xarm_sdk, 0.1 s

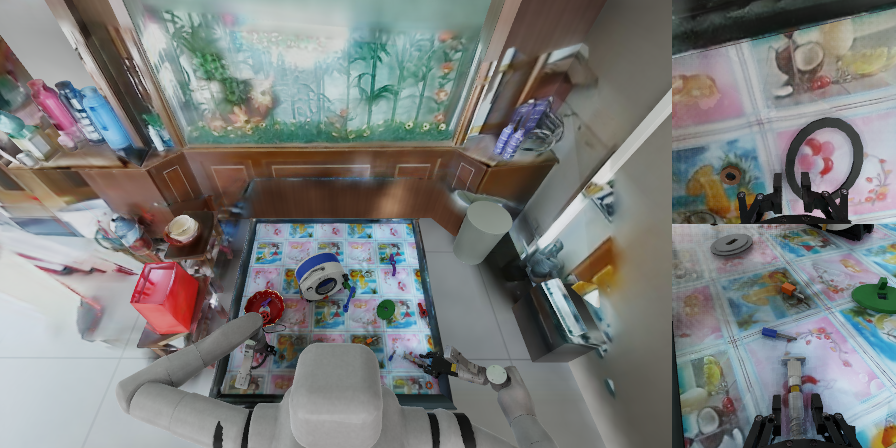R 265 -314 29, 34 80 -50, 93 -38 3, 29. L 284 281 30, 0 0 -100, 16 99 0, 18. Camera -72 14 1237, 64 0 -77, 2 -100 1
right.set_servo_cartesian([264.7, -314.2, 28.7, 177.1, -60.0, 70.3])
right.set_gripper_position(349)
left.set_servo_cartesian([283.6, 280.5, 30.3, 179.9, 0.1, 171.0])
left.set_gripper_position(218)

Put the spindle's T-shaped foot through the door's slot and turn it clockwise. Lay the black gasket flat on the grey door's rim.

right.set_servo_cartesian([266.6, -310.5, 21.6, 177.3, -60.2, 69.8])
right.set_gripper_position(339)
left.set_servo_cartesian([283.3, 280.8, 20.8, 179.9, 0.0, 171.2])
left.set_gripper_position(205)
